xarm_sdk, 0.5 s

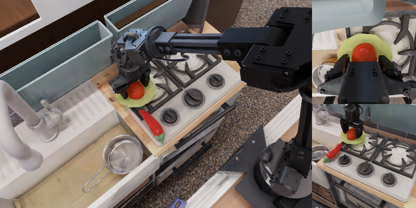R 345 97 43, 1 0 -100, -7 -100 0, 51. Camera 84 252 550, 34 -29 -89, -65 -76 1
arm.set_servo_cartesian([344.9, 96.9, 42.9, -180.0, -0.6, -3.7])
arm.set_gripper_position(777)

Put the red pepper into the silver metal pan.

arm.set_servo_cartesian([299.6, 106.3, 85.5, -180.5, -4.6, -5.7])
arm.set_gripper_position(753)
